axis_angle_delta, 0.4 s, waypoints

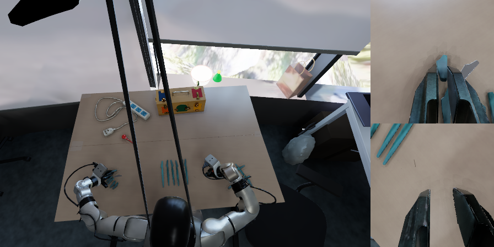R 273 -141 58, 9 49 -87, 74 -62 -27, 23. L 235 380 29, 60 -39 -70, -53 -84 2, 9. Camera 42 -28 1021, 47 3 -88, 9 -100 1

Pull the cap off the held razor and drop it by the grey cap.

right position: -1.2 -10.1 0.1; rotation: -0.32 -0.24 0.92 43.4; gripper: 2.4
left position: 0.0 0.0 0.0; gripper: 0.0
